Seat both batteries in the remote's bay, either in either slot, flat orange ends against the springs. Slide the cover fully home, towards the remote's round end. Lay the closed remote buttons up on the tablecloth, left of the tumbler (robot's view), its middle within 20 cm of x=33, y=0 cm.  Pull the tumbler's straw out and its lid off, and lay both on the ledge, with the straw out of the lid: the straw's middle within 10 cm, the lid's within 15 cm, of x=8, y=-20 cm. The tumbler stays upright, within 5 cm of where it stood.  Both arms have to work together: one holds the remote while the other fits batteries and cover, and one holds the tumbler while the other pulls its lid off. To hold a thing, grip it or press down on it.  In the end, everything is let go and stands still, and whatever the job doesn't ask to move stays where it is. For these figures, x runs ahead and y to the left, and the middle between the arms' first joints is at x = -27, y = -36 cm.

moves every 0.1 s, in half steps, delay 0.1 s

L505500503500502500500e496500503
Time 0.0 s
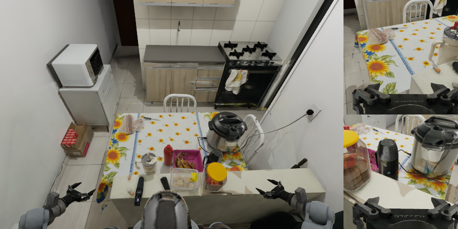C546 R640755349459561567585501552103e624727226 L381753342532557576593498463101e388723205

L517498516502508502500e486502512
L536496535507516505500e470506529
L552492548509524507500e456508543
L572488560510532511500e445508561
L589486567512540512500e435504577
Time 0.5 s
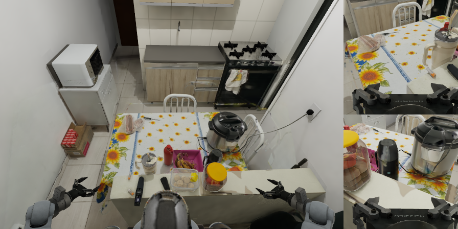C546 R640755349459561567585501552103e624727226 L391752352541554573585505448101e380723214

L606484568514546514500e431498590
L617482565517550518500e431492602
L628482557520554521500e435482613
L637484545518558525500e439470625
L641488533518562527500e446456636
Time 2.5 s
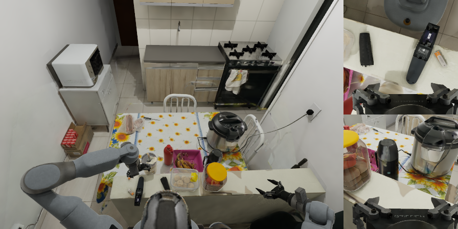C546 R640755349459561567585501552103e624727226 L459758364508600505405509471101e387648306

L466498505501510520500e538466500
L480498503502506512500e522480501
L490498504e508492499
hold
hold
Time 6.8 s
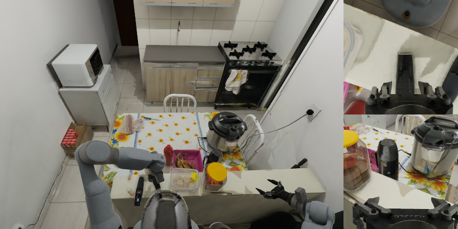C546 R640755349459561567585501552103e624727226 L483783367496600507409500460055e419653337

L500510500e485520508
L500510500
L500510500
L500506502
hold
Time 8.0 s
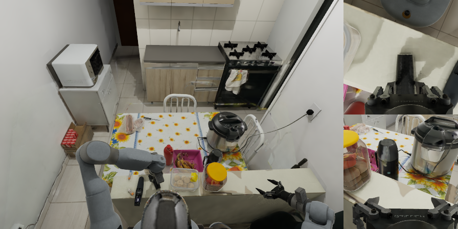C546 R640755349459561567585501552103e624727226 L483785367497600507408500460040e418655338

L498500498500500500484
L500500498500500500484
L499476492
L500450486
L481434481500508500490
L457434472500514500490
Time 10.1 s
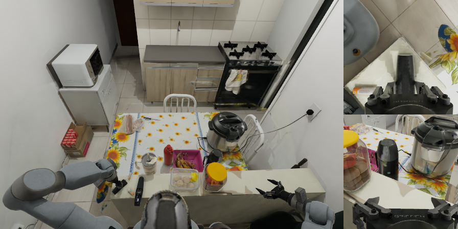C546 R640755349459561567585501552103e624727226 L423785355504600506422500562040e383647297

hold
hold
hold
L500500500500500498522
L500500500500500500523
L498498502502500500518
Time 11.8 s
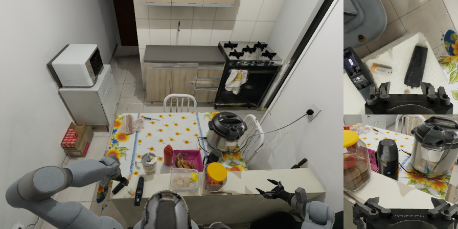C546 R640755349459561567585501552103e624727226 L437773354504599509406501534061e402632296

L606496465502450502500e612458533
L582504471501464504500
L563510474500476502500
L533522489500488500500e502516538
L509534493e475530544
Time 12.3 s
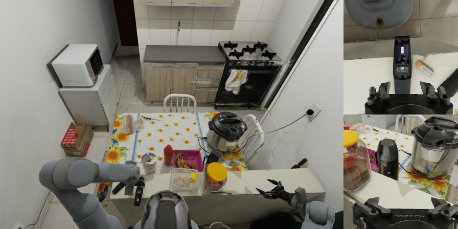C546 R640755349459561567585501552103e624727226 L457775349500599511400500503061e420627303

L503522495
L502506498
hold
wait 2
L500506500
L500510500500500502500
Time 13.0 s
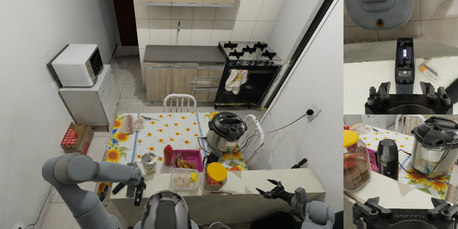C546 R640755349459561567585501552103e624727226 L457778349501599511400501503061e417630308

L500516498
L500518498e483520523
L500520498e477522524
L502520500
L500518500
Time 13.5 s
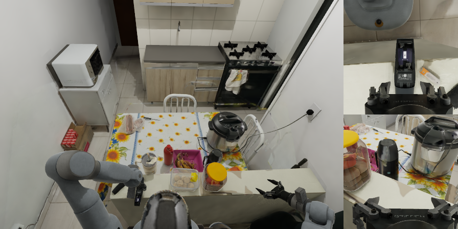C546 R640755349459561567585501552103e624727226 L457782348500599511400500503061e415634313

L500518502
L500516500
L498516500e486518516
L498512500e484516515
L502510500
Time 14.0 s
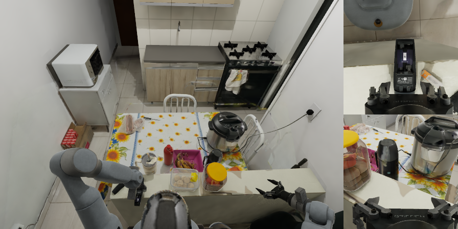C546 R640755349459561567585501552103e624727226 L457786348500599511400500503061e415636317

L500504502
hold
hold
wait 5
R484480501502494502460 L500498502500500500463
R468462503505486503460 L500494502500500500463
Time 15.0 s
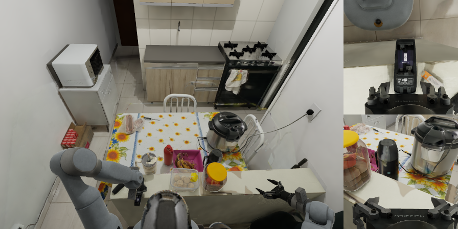C546 R639754349457561567585501553093e625726226 L457786349499599511400499503053e414637317

R436424508507474507468e521464515 L502496500500500500473
R414396509512466510487e528452522 L502496498500498500481
R395400512509462509500 L500476498500506500481
R381412513507460507500 L500456500500512500481
R359438518505460503500 L503458506502548500490
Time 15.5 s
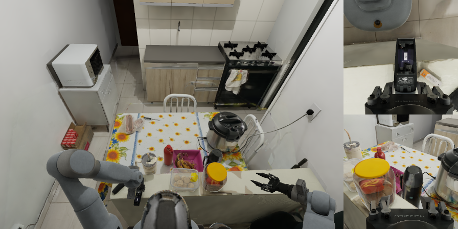C546 R617731350434551555565503576062e630719232 L457781348500599511400499507045e411636313

R349462520504462499500e527460540 L503468508502582500490
R341484519500462498500e527454544 L503478506498590500490e433520470
R341502517497464494500 L508484513498592498490e437528486
R338504515497464494500 L513490520500592498490
R336504512497464494500 L509496521500592500490
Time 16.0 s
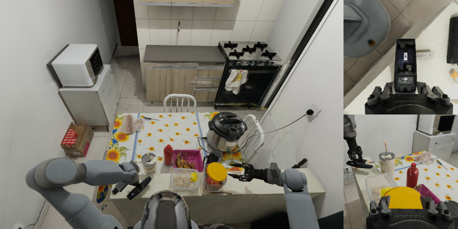C546 R579726356421552532539501592062e636712247 L458776348508599507439499579045e401637307

R337512509497468494500 L512500522500594500490e516502524
R339518505497470492500 L510504525498596500490e541490532
R341532495494476491500 L503510522498588502490
R342540488496480488500 L505516521500580500490
R347554478496484486500 L506524515500552500490
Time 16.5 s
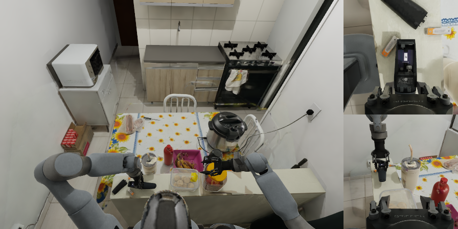C546 R540731359420558514519502598062e640705272 L459778352511599498520500598045e403640314

R350562473496488486500 L502530512500526502490
R353570466496492485500 L501534504500512500490
R356574462495494483500 L500534502
R358574458495494483500 L498520500e510506515
R358576460496494485500 L498506500e511498504
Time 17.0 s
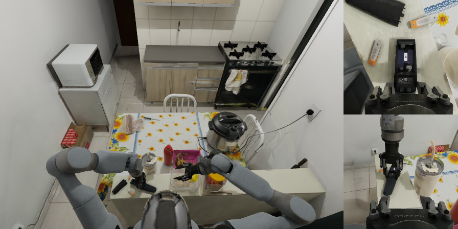C546 R503747355428569511516502599062e634699303 L459786353511599496532500595045e407643321

R374580461495498483500e413462655
R393586466495504481500e397458644
R430588477497512478500
R454592481495518479500
R473576482494514485500e425480564
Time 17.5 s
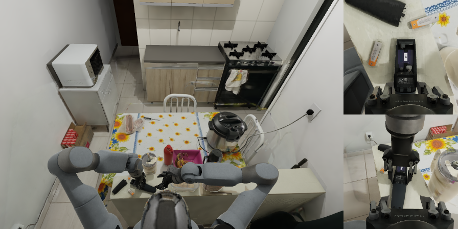C546 R479768350442580515527502596062e614694335 L458786353511599496532500595045e408643321

R481554485496510488500e436462544
R496528503501506492500
R498508500
hold
hold
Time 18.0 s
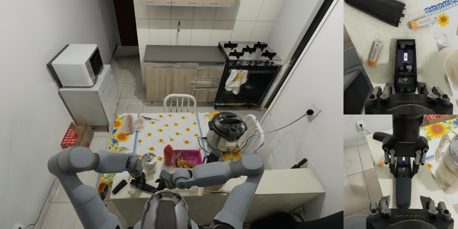C546 R476775348446583515531503595062e604691343 L458785353511599496532500595045e408643321

hold
L500500500500500500514
L500500500500500500514
L500500500500500500511
hold
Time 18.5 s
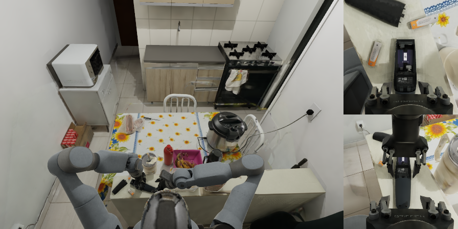C546 R476775349446583515531503595062e604691343 L458785353511599497532500595057e408643321

hold
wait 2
L500476500
L500452500
R486520502e470470515 L496450501500462502500
R472538504e446466529 L491458497500424502500
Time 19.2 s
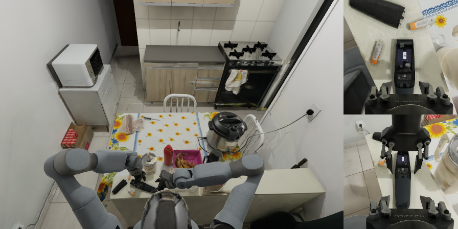C546 R475776349445582515532503595062e602690344 L458778354510599498519500598057e407640316

R471548507 L480472491500412502500
R469548509 L474484488500412502500
R473542506e449496526 L471494484499412504500e520470471
R478536501e452484520 L471498484497412505500e558456481
R490520504 L466500487493412509500
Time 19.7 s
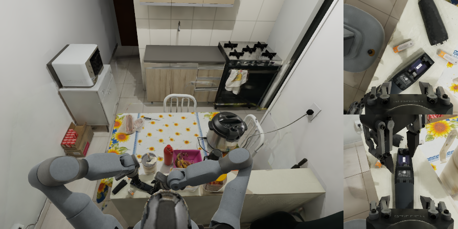C546 R468786351446583515531503595062e591687350 L456774353507600505438500579057e407634307

R498508500 L466502489491412509500
L470502491489412508500
Re486478500 L469500495487412508500
Re484474501 L467500499485414506500
L469500499484414502500e513506518
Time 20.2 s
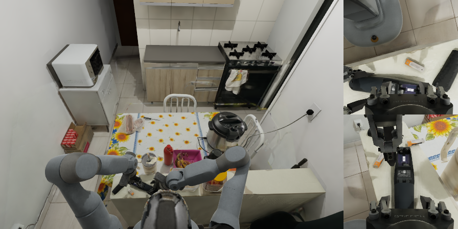C546 R467787351446583515531503595062e588685351 L450774353500600495400500506057e422628308

L467500497480414499500e475516518
L471500496479412493500
L470500501482418491500
Re488478500 L465500497484426490500e435522498
Re488478500 L473502496489446492500e420524490
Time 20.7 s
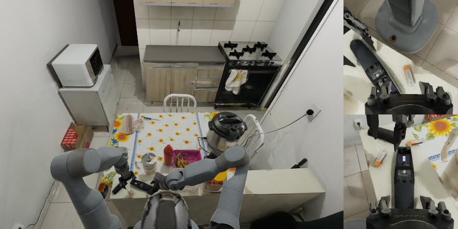C546 R467787351446583515531503595062e587684351 L440774354515597482425499434057e421630310

L484502499493464491500
L492500499497484496500
L494500501
hold
hold
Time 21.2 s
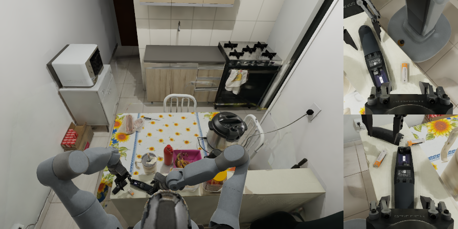C546 R467787351446583515531503595062e586682351 L437774354521596482437499423057e412633309

hold
hold
hold
R500500500500500500464 L502518498500500498472
R500500500500500500464 L504534497500500498472
R500500500500500500475 L503544493498500498481
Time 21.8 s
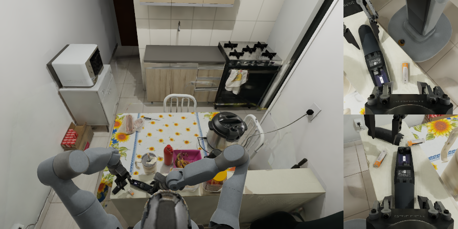C546 R467787351446583515531503595042e586681351 L437778354522596482437500423034e411634311

R500500500500500500485 L503544495498500500495
R500500500500500500485 L502536498e481526523
R500500500500500500485 L502528500e480522515
L500514500
L500504502
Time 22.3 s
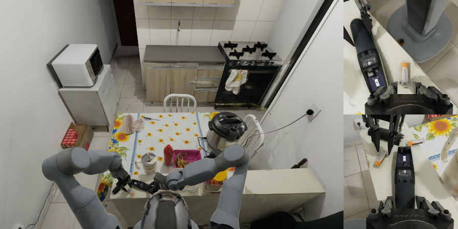C546 R467787351446583515531503595042e586681351 L437786353521596481436499423030e409639317

hold
hold
hold
hold
L500502500500500498470
L500502500500500498470
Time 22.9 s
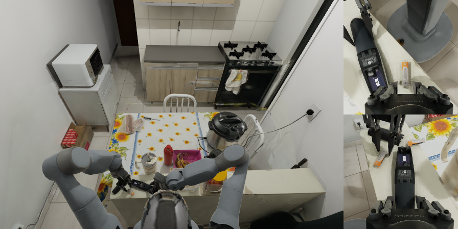C546 R467787351446583515531503595042e586681351 L437786354522596481436499423019e408639317

L500500500500500500482
L500500500500500500488
L500500500500500500488
L500500500500500500488
L500480500502498502490
L500460500
L504440512513482518490
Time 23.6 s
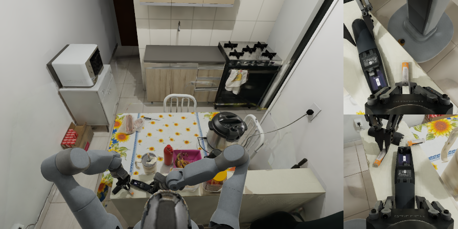C546 R467787351446583515531503595042e586681351 L437782354522596482437500422013e412636314

L506430523523464533490
L520454539523462541490
L525486555519462542490e577490526
L524500549513476528490e529514542
L522502537506486515490
